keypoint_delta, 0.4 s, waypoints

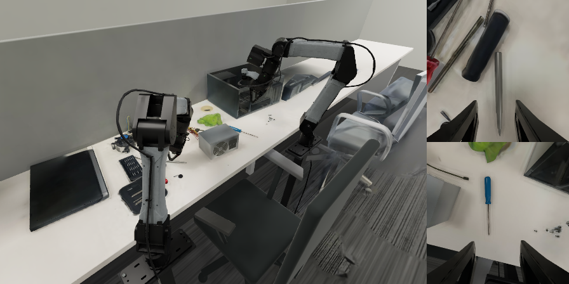R 192 450 914, -26 95 15, 53 1 85, 49. L -173 599 685, -32 95 2, 13 2 99, 41. Camera 647, 0 61 79, 100 0 0

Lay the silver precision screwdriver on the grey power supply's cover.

R504496499495498501500497508 L501502502495499496497500505
